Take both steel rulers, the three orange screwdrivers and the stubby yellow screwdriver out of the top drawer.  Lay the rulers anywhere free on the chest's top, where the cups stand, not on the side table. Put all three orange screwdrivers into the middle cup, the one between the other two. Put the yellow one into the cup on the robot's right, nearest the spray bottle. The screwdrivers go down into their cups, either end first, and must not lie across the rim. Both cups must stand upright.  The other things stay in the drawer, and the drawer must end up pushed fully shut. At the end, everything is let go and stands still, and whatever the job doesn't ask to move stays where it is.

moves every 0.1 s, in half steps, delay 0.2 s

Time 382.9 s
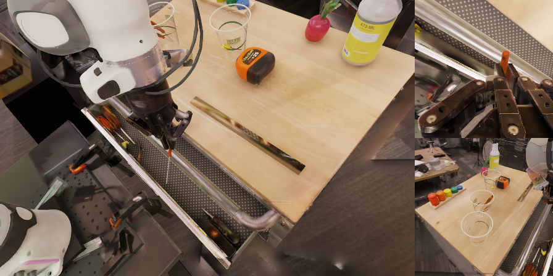C559 R457611309494596474598501481009e343518335

R522496475482512503491
R520496475482512503491
R517494477484510503491
R513492479486508503491
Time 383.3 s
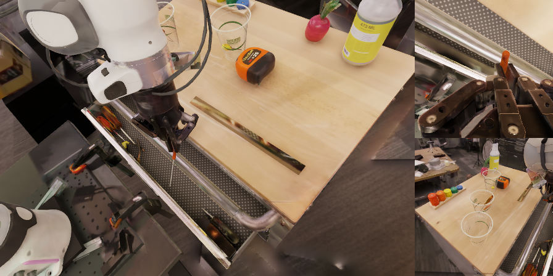C559 R459611308493596473598501479009e346520337

R509492481486508505491
R505492484486506505491
R505492486486506505491
R505492486488506503491
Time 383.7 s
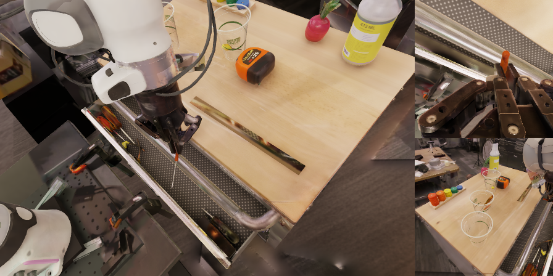C559 R460611307493596472597500477009e348521338

R507494488490506503491
R505496490492504503491
R504498494
hold
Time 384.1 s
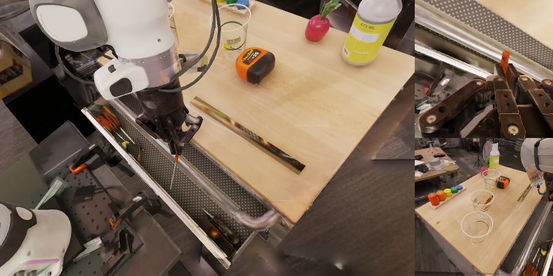C559 R460611305491594468597501475009e348523339

hold
R496500502
R496500502
R496500502
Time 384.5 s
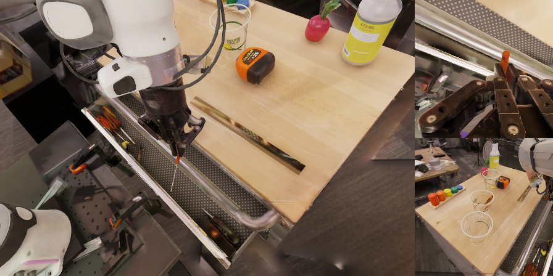C559 R461611305490593466597501474009e350525340

R496500502
R496500502
R496500502
R496500502
R496500502
R496500502
R496500502
R496500502
R496500502
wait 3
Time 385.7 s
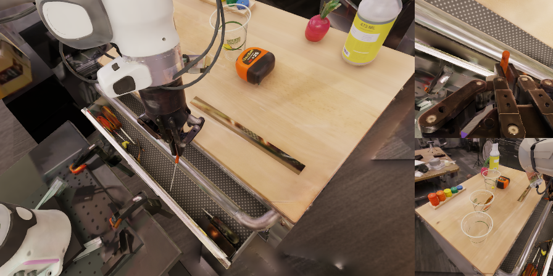C559 R460611305490594466597501475009e349525340

R502498498
R504498498
R504498498
R504498500
R504498500
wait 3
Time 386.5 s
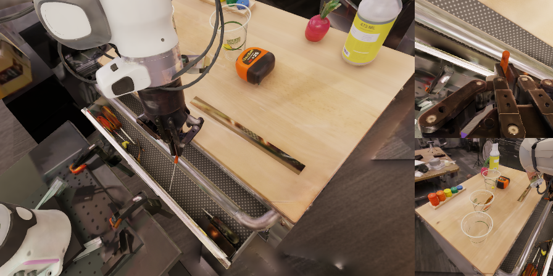C559 R460610305490594467597501474009e349524340

hold
R475496516506486498491
R452492531514472497491
R429488547520458497491
R413488556526452496491
R410490558528450496491
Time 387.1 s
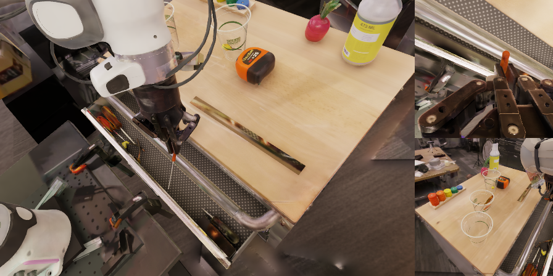C559 R458610307493594468598501481009e344523337

R413490556528450498491
R417492551528450498491
R423492551528450498491
R425500549528450496491
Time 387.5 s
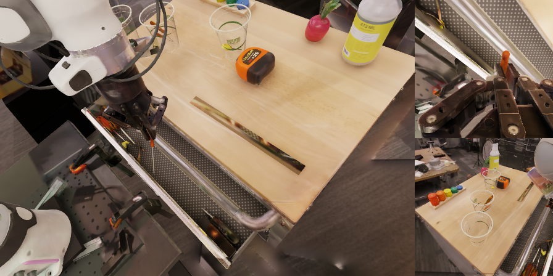C559 R444608316500597477600501505009e326519324

R425508547528450496491
R425520543528450496491
R426530539528450496491e433512388
R444544530524462494491e450518415
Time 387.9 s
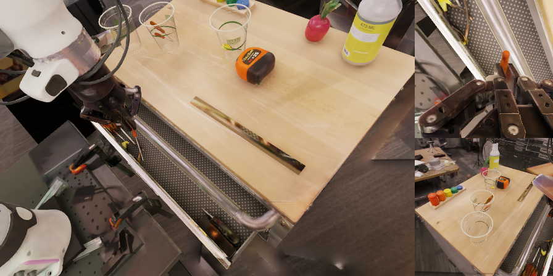C559 R431608323505599491595498531009e312517306

R463558520517474491491
R485566513507490486491
R499570510503498482491
R505566510501506478491
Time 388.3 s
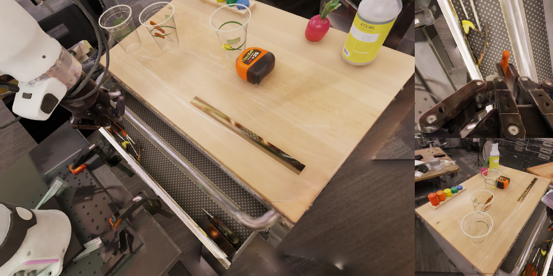C559 R422615326507600501590493543009e305518295

R505558510500510476491
R503542512501510480491
R503530514501516480491
R507522518503522478491
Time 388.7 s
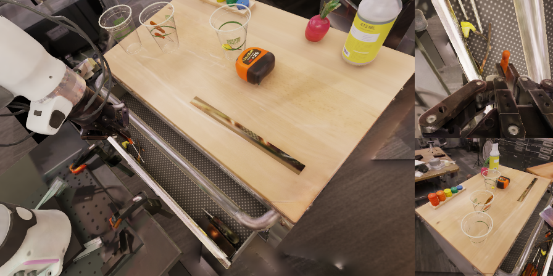C559 R421625325517599499590485542009e303522291

R511520519502528476491
R511522519502532476491
R513520519500532474491
R515518517498530474491
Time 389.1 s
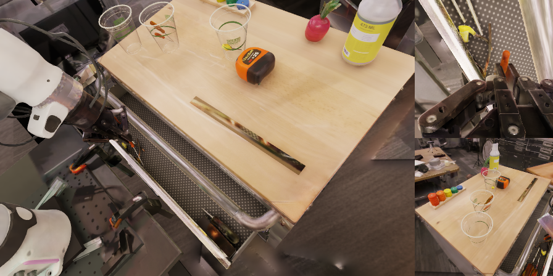C559 R421628326524597496592478533009e301524287

R519516513496528472491
R519514509494528470491
R520512507494528470491
R520512507494528470491
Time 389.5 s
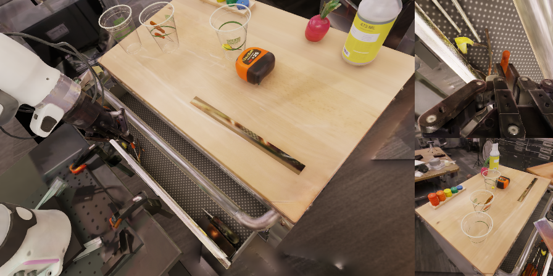C559 R420631326533594491593470519009e299527284

R520508507496520476491
R520504507497512482491
R522502507499506486491
R520500507499504490491
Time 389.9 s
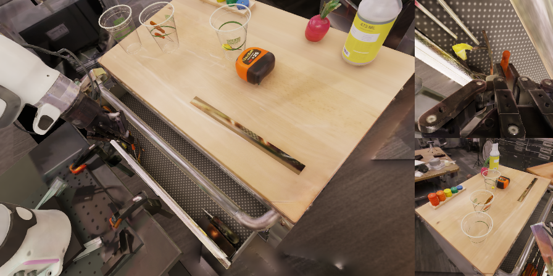C559 R420632326540590485592461510009e298531282

R518500505499502492491
R516500507499502492491
R516502505498502494491
R512502503
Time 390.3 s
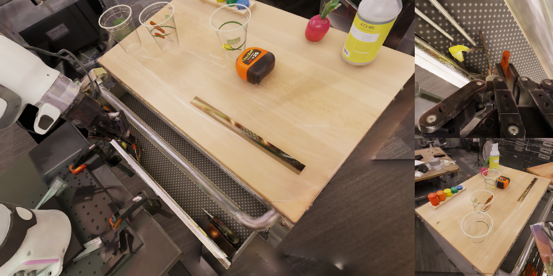C559 R421632326542589484591459508009e297533281

R508502501
R502504500
R498504498
R496504496
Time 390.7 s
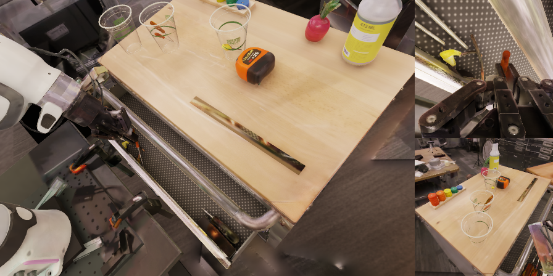C559 R423632327546587484589455509009e297537281

R496504496
R496502498
hold
hold
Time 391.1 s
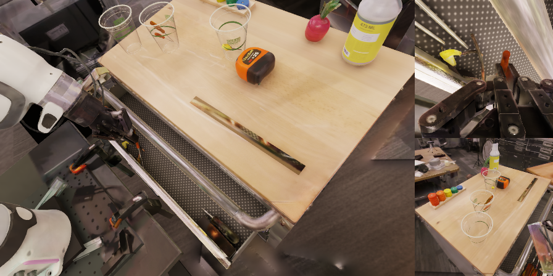C559 R423632327545588483589456508009e297537282

hold
hold
hold
hold
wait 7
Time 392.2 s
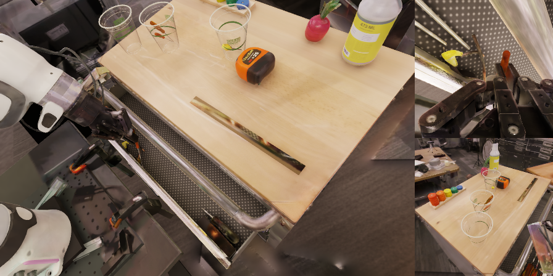C559 R423632327544588483590457508009e297537282

hold
R504498498
R506500498500506498491
R508500495498514498491
R510502495498520498491
R510504497498526498491
R506506504500520498491
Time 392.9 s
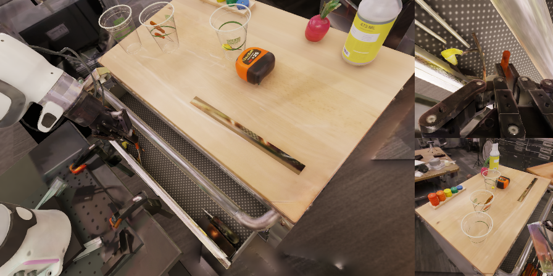C559 R423632326544588481590457506009e297536283

R505506508500514498491
R501506508502508498491
R501504508502506498491
R498504506
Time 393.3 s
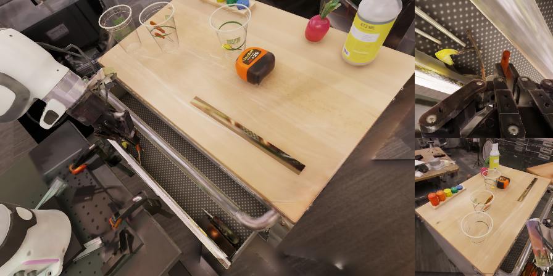C559 R424632326542588477590457500009e298536287

R498504506
R500502506
R502500504
R504500502
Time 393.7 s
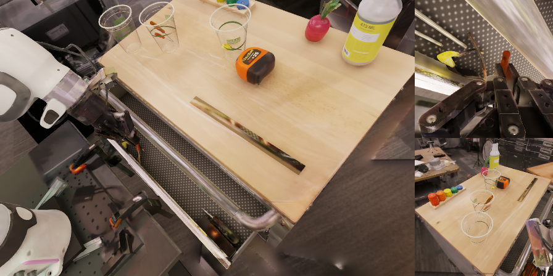C559 R423633326541588477590457498009e298536287

R506498502
R506498500
R504498500
hold
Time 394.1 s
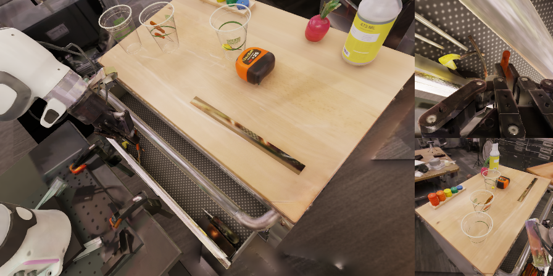C559 R423633327541588477590457497009e298537287

hold
hold
hold
R496502496
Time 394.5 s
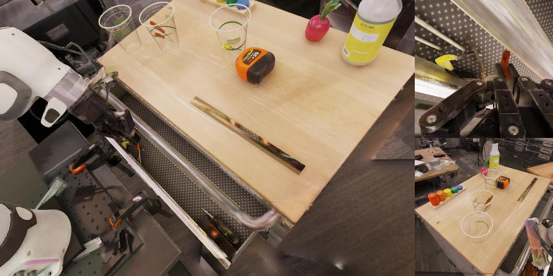C559 R424633327542588476590456497009e298538287

R496502496
R496502496
R496502496
R496502496
R496500496
R496500496
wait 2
R502498496
R502498496
